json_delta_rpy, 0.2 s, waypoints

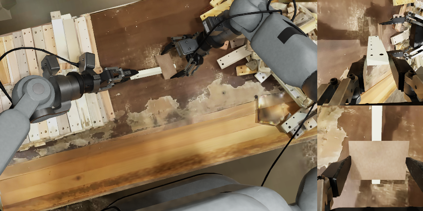R 429 -103 54, -7 70 -71, 99 12 2, 75. L 414 5 114, 8 -78 -62, 6 -62 78, 30. Camera 136 4 1257, 15 -4 -99, -26 -96 0

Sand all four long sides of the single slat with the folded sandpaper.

{"right": {"position": {"x": -6.5, "y": 32.2, "z": 24.6}, "rotation": {"roll": -0.2, "pitch": 0.4, "yaw": 0.1}, "grip": 0.34}, "left": {"position": {"x": 0.2, "y": 0.1, "z": 0.0}, "grip": 0.00}}
